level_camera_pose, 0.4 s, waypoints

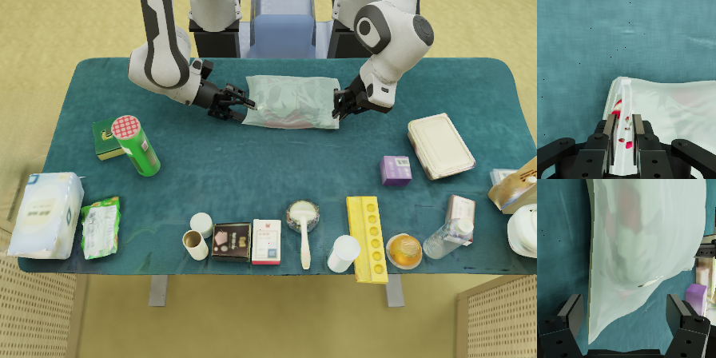R -66 897 668, 86 50 -7, 50 -86 -4, 62. L 203 892 657, -41 91 -1, -91 -41 0, 12. Camera 943, 0 89 45, 100 0 0
R483724417586550493550414496062 L551723414459591499409459500012

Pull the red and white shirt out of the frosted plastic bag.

R491724416586551493551414496062 L551723414460591499409460500000
